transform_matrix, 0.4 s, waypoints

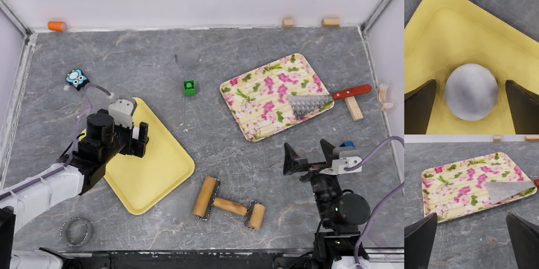R 291 -281 138, 99 13 -1, 13 -99 -6, 85. L 364 175 32, 72 -25 -65, -33 -94 -1, 84. Camera 64 -39 817, 35 2 -94, 0 -100 -2
right matrix: 0.022 0.127 0.992 0.291 -0.054 -0.990 0.128 -0.281 0.998 -0.057 -0.015 0.138; gripper: 0.085
left matrix: 0.608 -0.328 0.723 0.364 -0.216 -0.945 -0.246 0.175 0.764 -0.007 -0.646 0.032; gripper: 0.084

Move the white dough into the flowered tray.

right matrix: 0.021 0.127 0.992 0.291 -0.054 -0.990 0.128 -0.281 0.998 -0.057 -0.014 0.138
left matrix: 0.607 -0.340 0.718 0.363 -0.223 -0.940 -0.257 0.174 0.763 -0.004 -0.646 0.029; gripper: 0.085
